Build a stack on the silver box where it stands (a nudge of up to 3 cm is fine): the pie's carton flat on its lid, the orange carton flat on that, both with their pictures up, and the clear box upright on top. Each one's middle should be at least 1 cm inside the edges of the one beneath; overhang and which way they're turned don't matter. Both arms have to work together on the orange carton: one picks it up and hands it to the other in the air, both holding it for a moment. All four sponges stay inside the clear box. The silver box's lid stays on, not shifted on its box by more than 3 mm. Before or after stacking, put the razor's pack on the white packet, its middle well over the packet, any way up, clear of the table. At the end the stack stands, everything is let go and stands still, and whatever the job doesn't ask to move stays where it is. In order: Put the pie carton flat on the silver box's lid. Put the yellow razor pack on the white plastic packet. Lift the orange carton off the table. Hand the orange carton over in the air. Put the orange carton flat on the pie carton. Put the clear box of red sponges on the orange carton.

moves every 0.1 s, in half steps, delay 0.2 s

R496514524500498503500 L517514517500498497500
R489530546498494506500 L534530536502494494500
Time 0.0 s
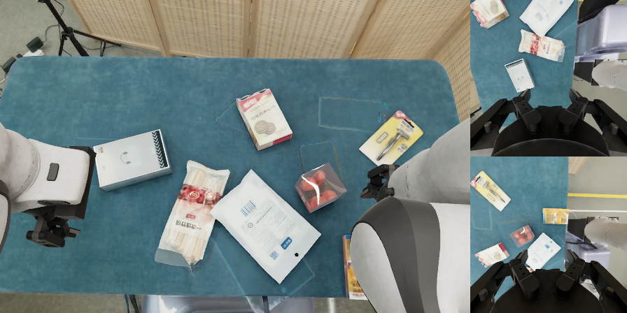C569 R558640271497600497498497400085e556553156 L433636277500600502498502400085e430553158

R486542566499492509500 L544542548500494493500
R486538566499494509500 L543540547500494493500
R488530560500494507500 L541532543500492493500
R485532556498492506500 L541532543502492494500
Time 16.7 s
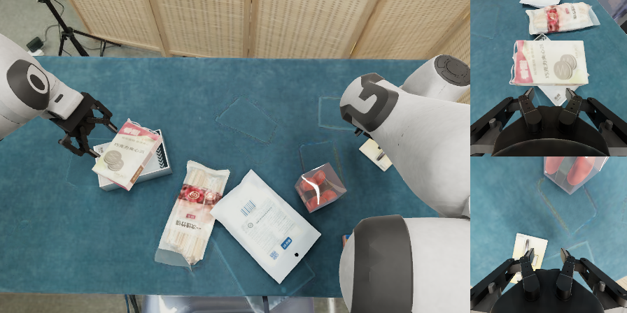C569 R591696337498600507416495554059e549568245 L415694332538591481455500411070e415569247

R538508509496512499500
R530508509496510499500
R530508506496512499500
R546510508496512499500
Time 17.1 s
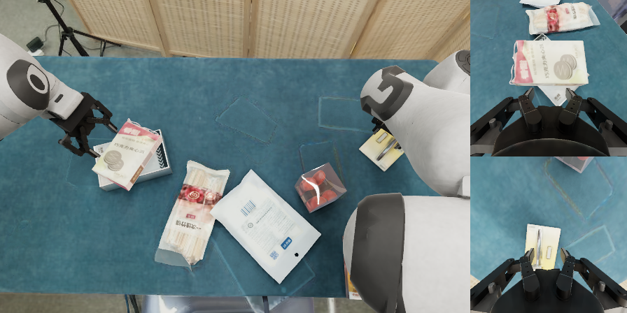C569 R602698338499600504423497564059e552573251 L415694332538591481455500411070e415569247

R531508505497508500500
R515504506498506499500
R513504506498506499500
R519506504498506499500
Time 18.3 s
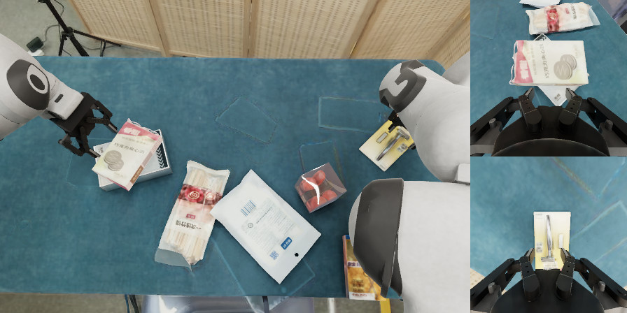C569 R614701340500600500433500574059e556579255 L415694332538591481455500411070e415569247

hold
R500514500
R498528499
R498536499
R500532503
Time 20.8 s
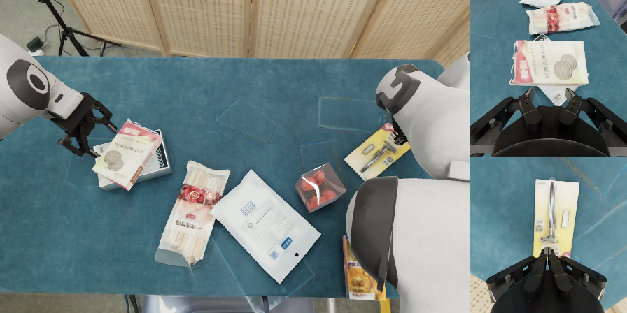C569 R614703340500600499433501574001e556580257 L415694332538591481455500411070e415569247

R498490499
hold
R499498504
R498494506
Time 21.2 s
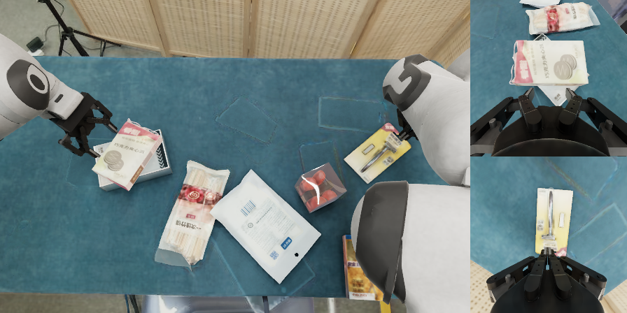C569 R614697340500600499433501574001e556577254 L415694332538591481455500411070e415569247

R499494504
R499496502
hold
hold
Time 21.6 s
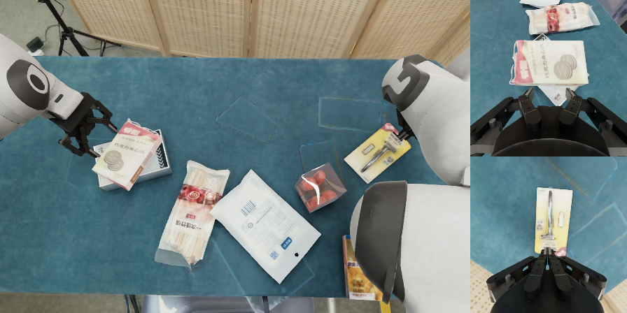C569 R614697340500600499433501574001e556577254 L415694332538591481455500411070e415569247

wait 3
R485506487500502500527
R471510475500504500527
R463514469502504501540
R470510477503504500540
R481508482501504498533
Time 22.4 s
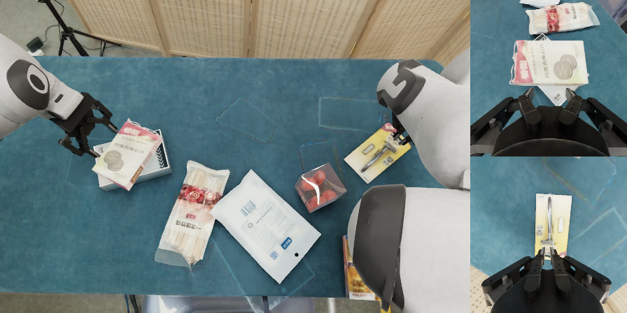C569 R610698337500600499434501575017e554575252 L415694332538591481455500411070e415569247

R486506488500502500525
R488506489500502500519
R491504491500502500510
R490504490
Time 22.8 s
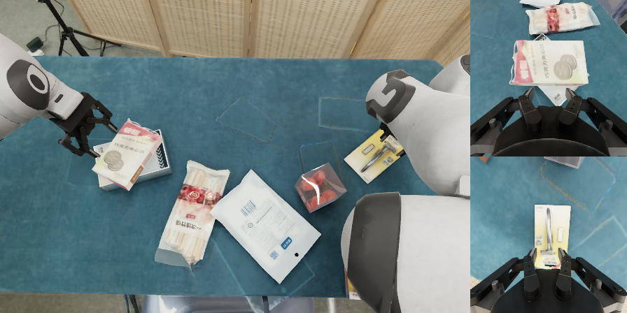C569 R606699333500600499436501577052e552573250 L415694332538591481455500411070e415569247

R487504494500502500500
R490504493e481500499
R491504491e481502499
R492504494503502500500
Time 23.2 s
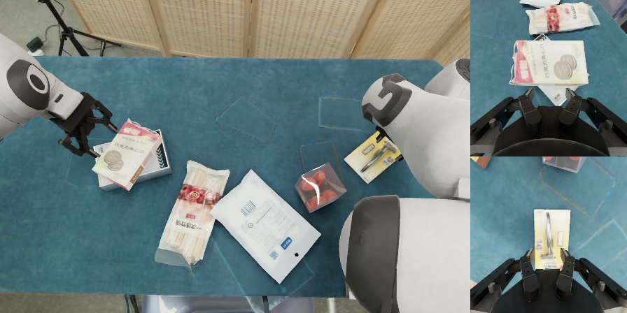C569 R604700331500600499437501578058e551572249 L415694332538591481455500411070e415569247

R498504499
hold
hold
hold
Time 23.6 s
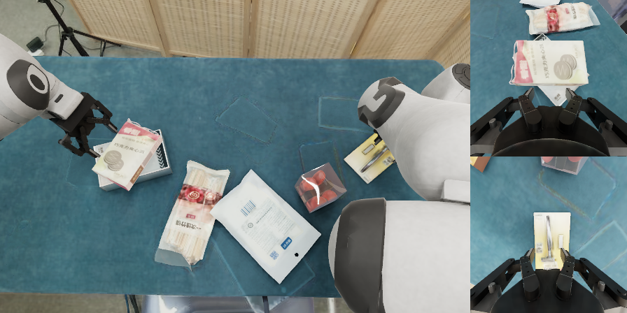C569 R602701330501600500438500578058e548572249 L415694332538591481455500411070e415569247

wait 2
R500516500
R500532500
R502540501
R502534504
R501516506500500500460
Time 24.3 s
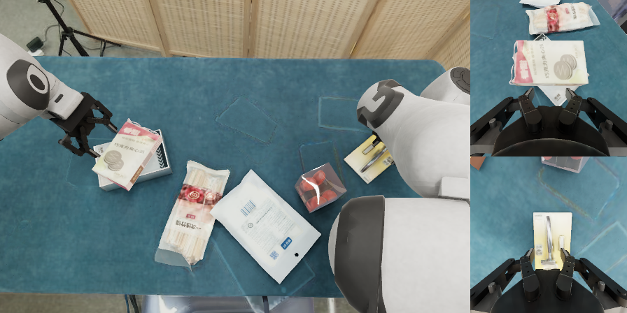C569 R602705330500600500438500578058e549573250 L415694332538591481455500411070e415569247

R502504504500500500460
R502500501500500500460
R500500500500500500460
R500502500500500500464
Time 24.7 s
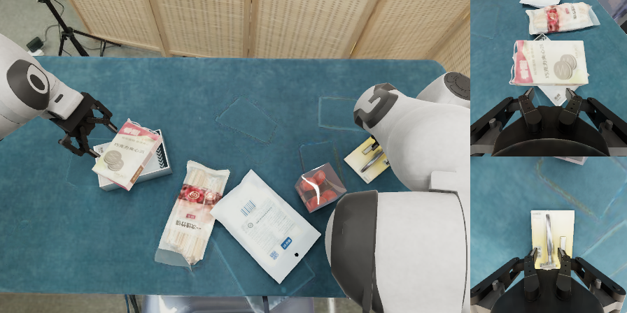C569 R603708330500600500438500578041e549575252 L415694332538591481455500411070e415569247

R498502499500500500467
R500502500500500500467
R500502500500500500467
hold
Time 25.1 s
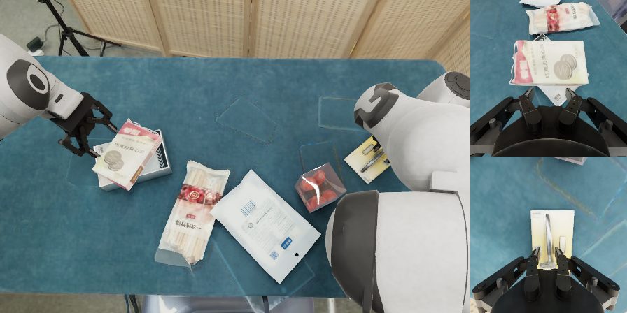C569 R603707330500600500438500578033e549575252 L415694332538591481455500411070e415569247

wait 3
R500480500
R500456500
R498436499
R500432497
R501464496
R502488497
R502498497
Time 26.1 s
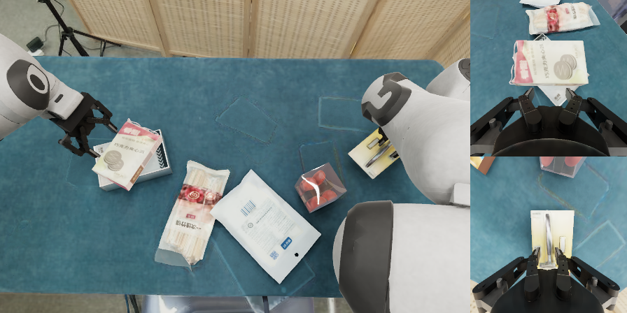C569 R602698331499600501438499578033e549570248 L415694332538591481455500411070e415569247

R503496500e490502500
R501494498e490502500
hold
hold
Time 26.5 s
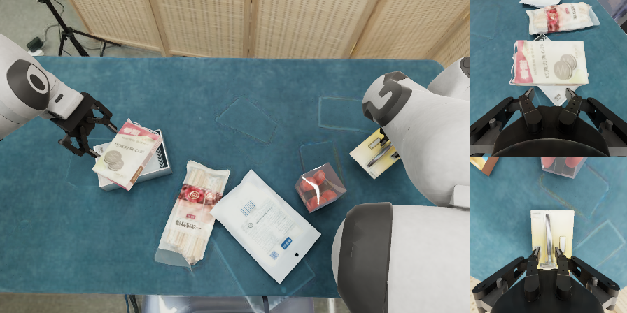C569 R603697330500600500438500578033e548570247 L415694332538591481455500411070e415569247

hold
hold
hold
hold
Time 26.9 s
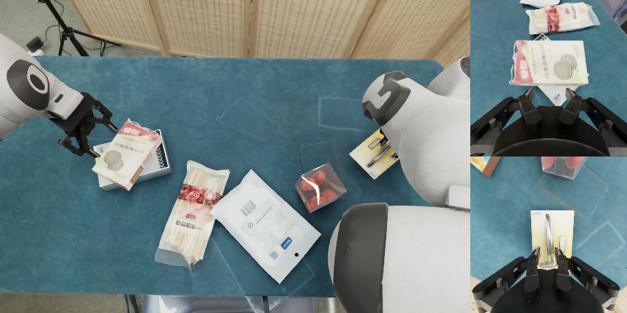C569 R603696330500600500438500578033e548570247 L415694332538591481455500411070e415569247

R486480492500492500490
R471460485500484500490
R460442477500480500490
R462442474498478499490
R465446473498478499490
R462448474498480499490
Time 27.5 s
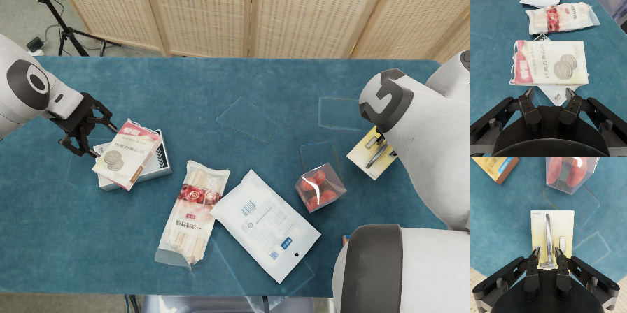C569 R597688328500600501429500570033e547564240 L415694332538591481455500411070e415569247

R457450470500478500490
R457456467499474502490
R449476464500470500490
R445490464498468499490
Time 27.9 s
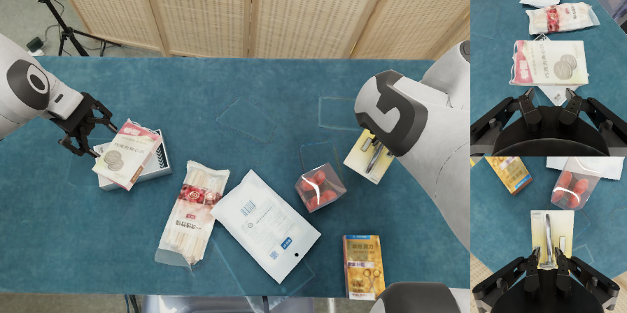C569 R588678323500600500418500557033e548556229 L415694332538591481455500411070e415569247

R440502463498468499490
R442500464500468500490
R445496464502466501490
R442498461502466501490
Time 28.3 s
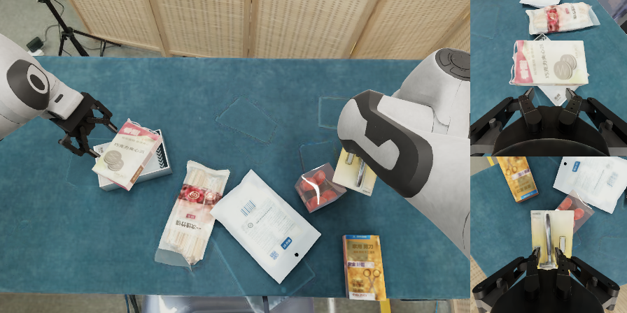C569 R576676316500600499407501536033e552551219 L415694332538591481455500411070e415569247

R442500464501466498490
R443500467501466498490
R442498464500466500490
R442496464502466501490
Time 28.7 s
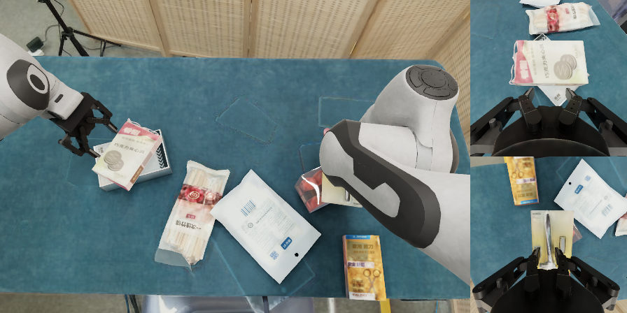C569 R566676310500600500401500514033e557548212 L415694332538591481455500411070e415569247

R444498465500466500490
R441500466500466500490
R442500464500466500490
R442498464503468500490
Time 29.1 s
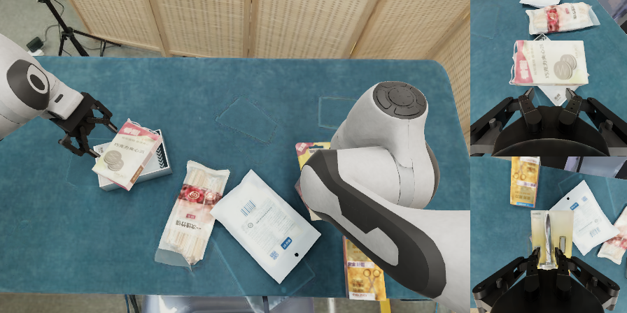C569 R552676302500600500401500485033e562547205 L415694332538591481455500411070e415569247

R444500465503468500490
R444502465500466500490
R446518469500470500490
R451530473500472500490
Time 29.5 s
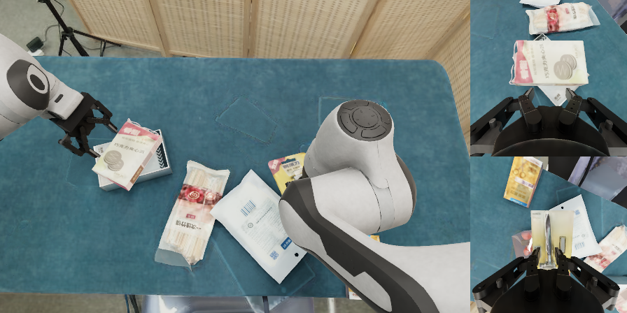C569 R541676295500600500407500464033e564546201 L415694332538591481455500411070e415569247

R458546476500476500490
R461552480500478500490
R461552482502478501490
R462548481502480501490
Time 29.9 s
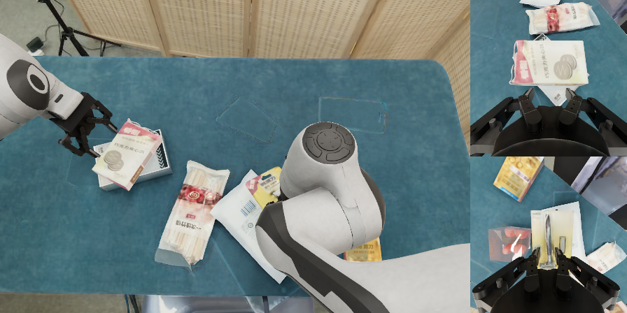C569 R530683289500600499418500443033e560547203 L415694332538591481455500411070e415569247

R476530488502488501490
R483524493500492500490
R486524492500490500490
R482528490500490500490
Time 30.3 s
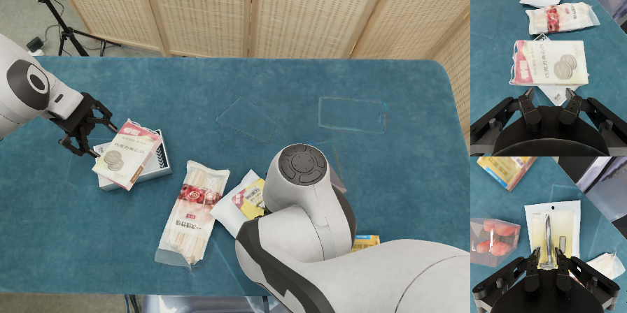C569 R524692285500600500425500434033e551548208 L415694332538591481455500411070e415569247

R483524493502494501490
R492510497
R498510499
R498512499
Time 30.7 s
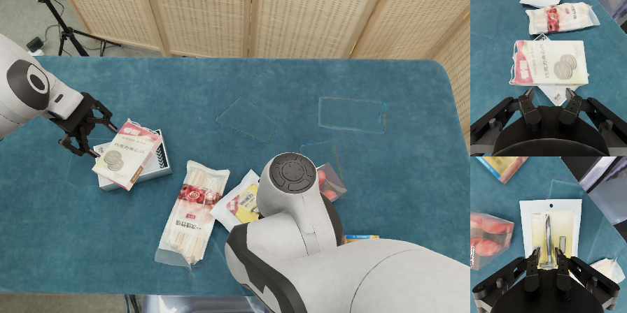C569 R521696284500600500429500430033e546549210 L415694332538591481455500411070e415569247

R497516500500498500490
R497516500
R497514500
R499512502
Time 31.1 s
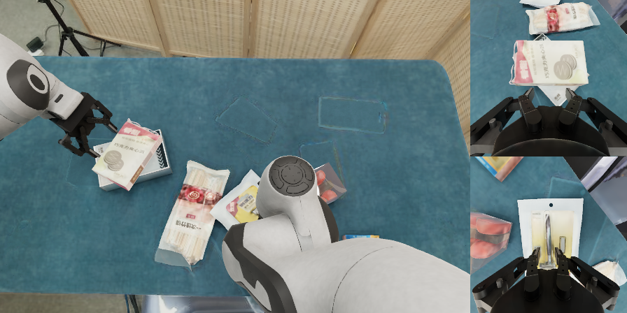C569 R521699283500600500429500429033e543550212 L415694332538591481455500411070e415569247

R497506500500498500520
R499502502500498500520
R499500502500500500520
R499500502500500500514
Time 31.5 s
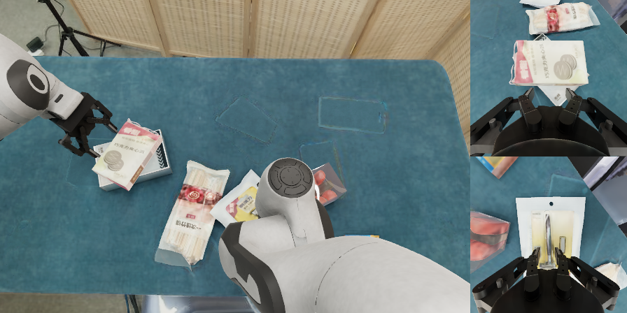C569 R521701283500600500430500429036e540550213 L415694332538591481455500411070e415569247

R499500502500500500505
hold
hold
hold
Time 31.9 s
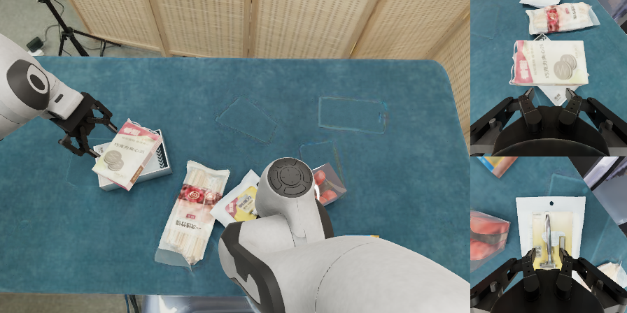C569 R520701284500600500430500429053e540550213 L415694332538591481455500411070e415569247

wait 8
R509476501500498500500 L503472500
R519454504502496501500 L507446497
R535438505502492504500 L529440486500498500500
R547444503501490506500 L550460474499496502500
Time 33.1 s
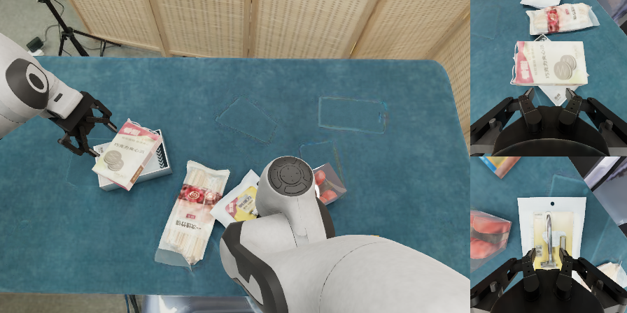C569 R521700284500600500430500428053e541550213 L415694332538591481455500411070e415569247

R551452507502488504500 L565484467500496503500
R548450509502488504500 L562484470502494504500
R549450507501488506495 L558484470500494503500
R551454507501488506495 L559490468502494501500
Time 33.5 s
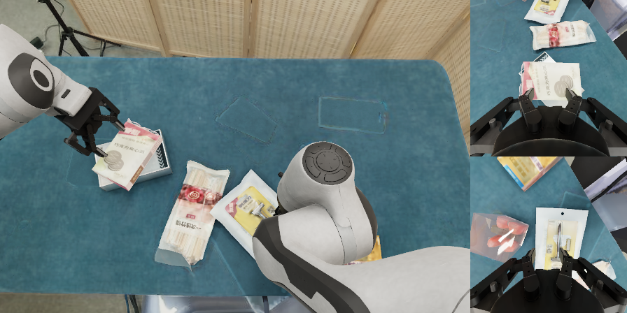C569 R529688286497600502435499424053e558547205 L423685328537591482457499410070e419562240

R556466510501486506494 L562500470502494501500
R561478511502484504500 L562500468500494503500
R565492511503484507500 L561500469
R568498511503484507500 L561500472502496504500
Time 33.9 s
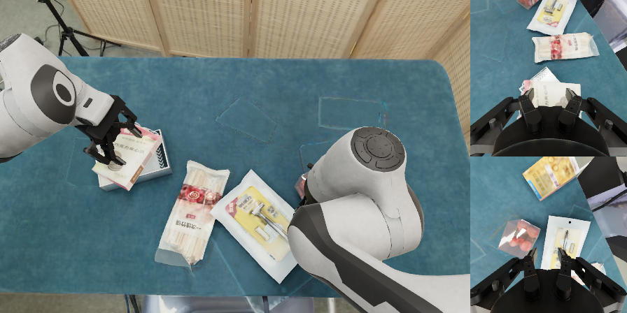C569 R541679289493600502443498418046e571547197 L438682321537592484461499408070e425557233

R567500505501484508500 L561502469502494504500
R565498504504482508500 L562502468502494504500
R564500496503482510493 L561500469502494501500
R566504490503482510493 L559502471502494501500
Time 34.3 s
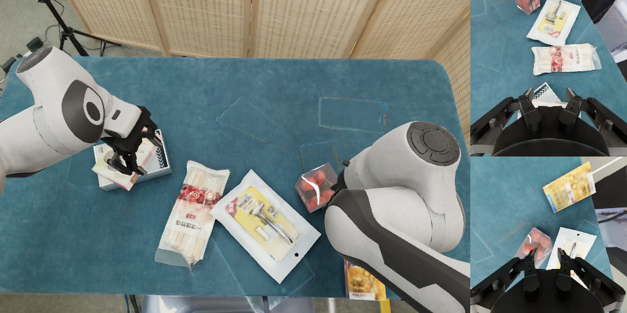C569 R556678291488599503454497411045e576548194 L451682315535593486464499407070e429554228

R565514484501482508493 L561502469500494503495
R560518484504482508500e515504496 L561502469500496503495
R553530476503482507500 L562502470500496503500
R549536476503484507500 L559502471502494501500
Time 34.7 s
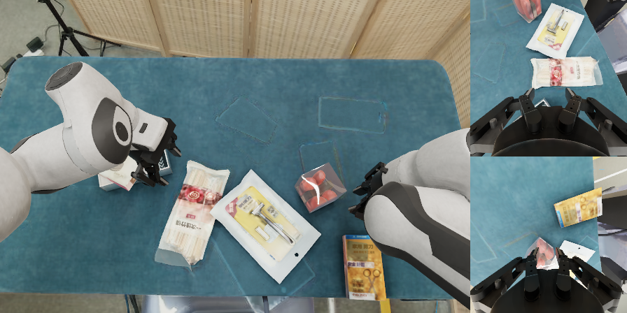C569 R568679290483599504464497407038e581549192 L462683310534593487468499405068e433552224

R546542469503486507500 L561502469502494504500
R543540469504486508500 L561500469500494503500
R542540461503484507500 L561502469500494503500
R539538462503484507500 L559502471
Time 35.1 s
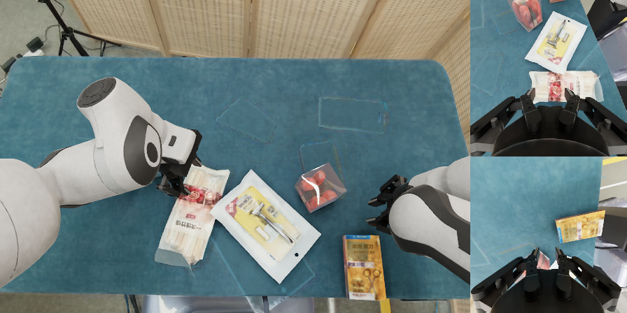C569 R581686284478597503477498403036e584550193 L476684303533594489471499404065e437551221

R534534455503486507500 L561502469503496502500
R528534449503488507500 L562500470502494504500
R522532440503488507500 L559500471500494503500
R522530440504488505500 L559502471500494503500
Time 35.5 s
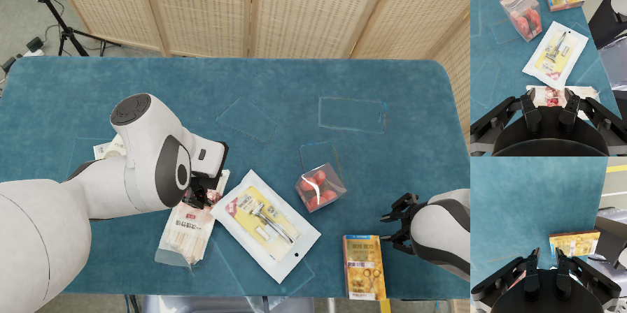C569 R590693275473596502487498401036e588551192 L489684297532594491474499403065e440550218

R519526442504490505500 L558504472500494503500
R515524444504490505500 L562504470500494503500
R505514469502494504500 L561504472500496503500
R499506492 L557504474502496504500
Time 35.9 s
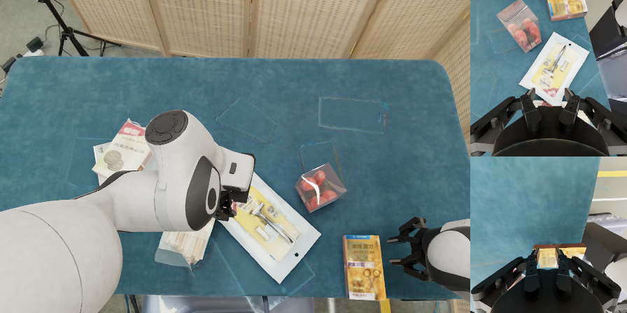C569 R595699263470595501495499400036e591553187 L502684291530595492479499402065e443550217

R494500505 L560504474500494503500
R494502501 L563504473500494503500
R497502498 L563504473500496503500
R497502498 L560504474502496504500
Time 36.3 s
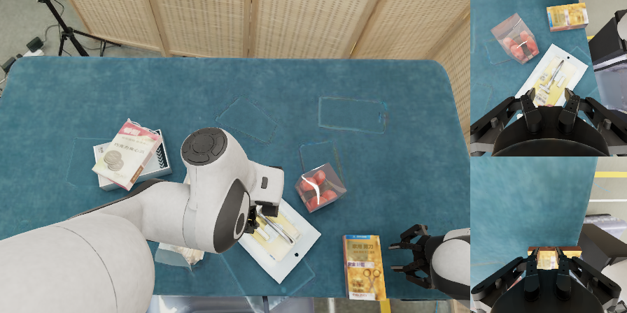C569 R595700261469595501496500400036e593554185 L513685286529596494482499402065e446550216

L561504472500494503500
L560504474500494503500
L562504475500496503500
L562504475500496503500
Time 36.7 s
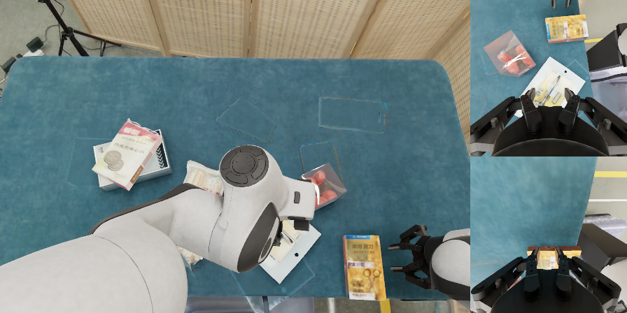C569 R595700260469595501496500400036e593554185 L528685279527596495486499401065e450552218

L562504475500494503495
L562506475502494504495
L559514475502496504500
L559522475500496503500
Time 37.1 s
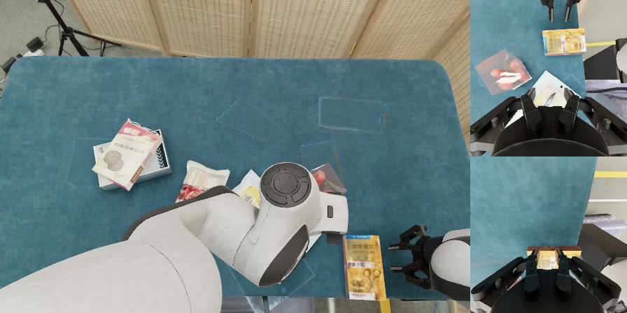C569 R595700260469595501496500400036e593554185 L541686273526597496490499401061e455554220

L553534481502494501500
L551538482
L530524489
L526518491500498503500
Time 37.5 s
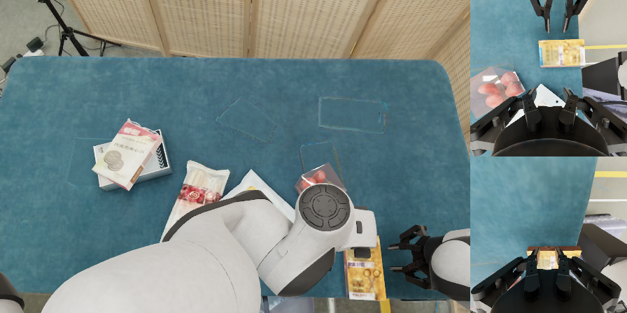C569 R595700260469595501496500400036e593554185 L553691268524597498493499400060e461558223

L523518494
L532524486500498503500
Re507504493 L523518492
Re509504491 L512512501
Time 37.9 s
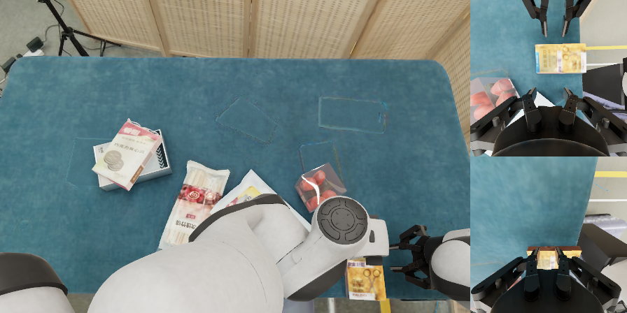C569 R595700260469595501496500400036e593554185 L559695265523597498494500400060e466561225

L511508498502498501500
L517512493
L516512494
L510510500
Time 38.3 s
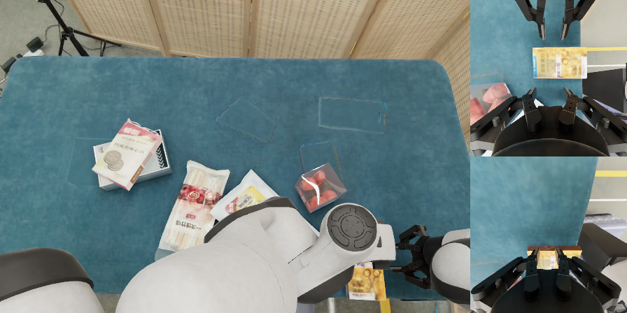C569 R595700260468595501496500400036e594554184 L561698264523597499495500400060e469563226

L508510499
L511508495500498500500
L510506497
L504504501
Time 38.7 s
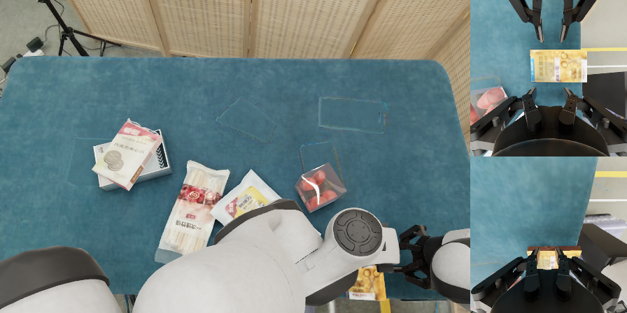C569 R595700260469595501496500400036e594554184 L564700262523597499496500400060e472565226

hold
hold
hold
hold
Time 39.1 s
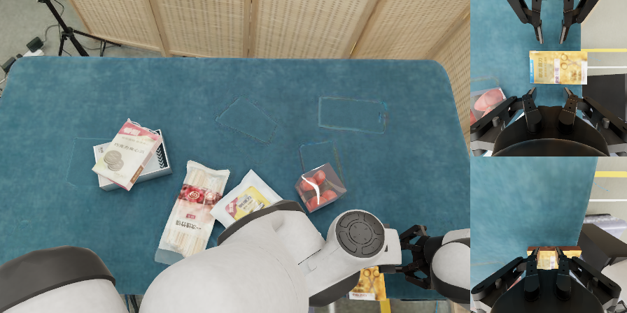C569 R595700260469595501496500400036e594554184 L565700262523597499497500400060e473565226

R502518501 L500516500
R502536501501502498500 L497534500502502501500
R495540504 L503538500
R488532504 L507530500
R483518500 L517510500
R479508502 L519502501
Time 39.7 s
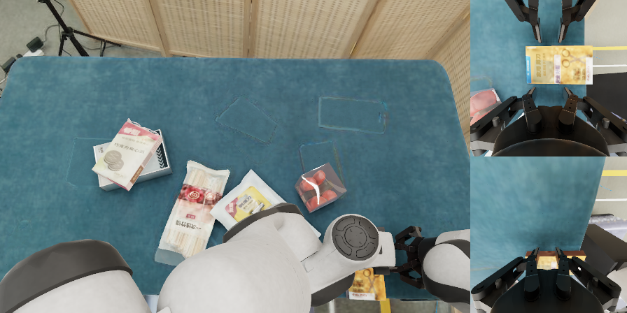C569 R594706260469595502495500400036e596556189 L565707262522597500496501400060e476568228

R483498500 L514500500
R483494500 L512500501
R480484498 L508500499
R477476498498500506500 L507500497
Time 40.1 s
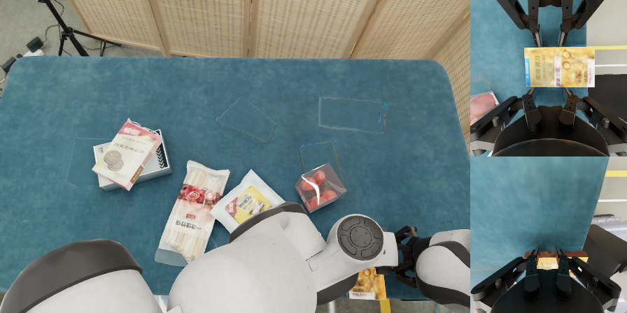C569 R593707261470595502495501400036e597556191 L566708262521598500495501400060e477570228

R471470499499500512500e500502458 L504500498499500502500
R468472500500500514500 L503500500499500504500
R466472500502500518500 L503498500500500507500
R467474499500500517500 L504498498501500508500
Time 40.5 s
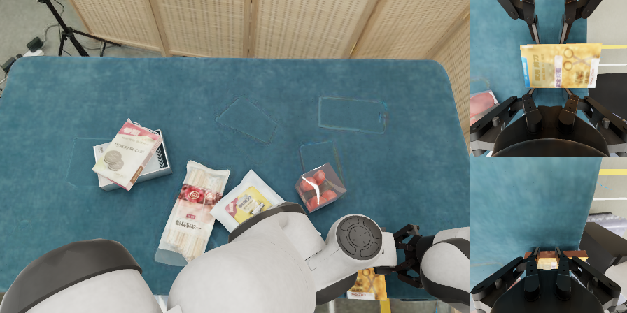C569 R592702261467595501495500400036e595555186 L565708262520598499495500400060e477570228

R461474500500500517500 L503498500501500508500
R460476501501500516500 L503498500501500508500
R458478500501500516500 L503498500500500507500
R458480500501500516500 L504498498500498507500
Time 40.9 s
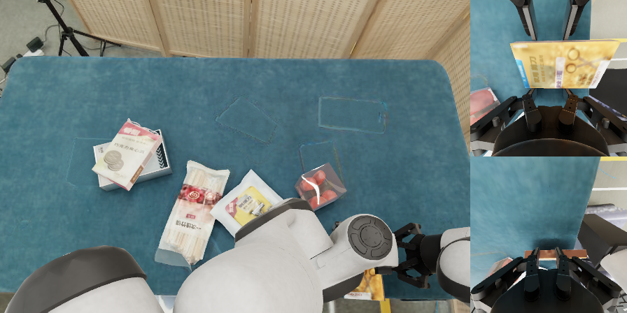C569 R588696261458591502495500400036e597557177 L563709262513599500495500400060e478570227

R458484500501500513500 L504496498
R458486500501500508500 L504494498
R458488500 L503492500501500488500
R457488499 L501490498499500480500
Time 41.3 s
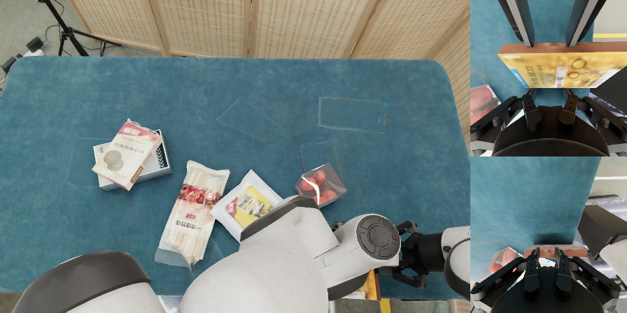C569 R583692261451587502495500400036e599559172 L561710262508600500496500400060e479570226

R457490499499500494500 L500488497498500474500
R460492499498500489500 L498488496498502474500
R462498498500498483500e479488495 L498490496499502477500
R466502496498498482500 L496492495499500477500
